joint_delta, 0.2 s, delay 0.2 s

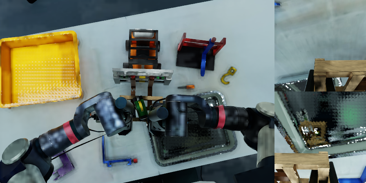R joints -47 -40 56 -119 -39 83 89, 235 -56 78, 6 20 -98, -97 23 -2, 14. L joints -56 40 -56 -110 50 82 -60, 258 47 78, -2 -19 -98, 97 -23 2, 14. Camera 172 24 992, 20 -4 -98, -19 -98 0

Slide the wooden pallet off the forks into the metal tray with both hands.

R515507517470528515527486 L522516492455485505478486
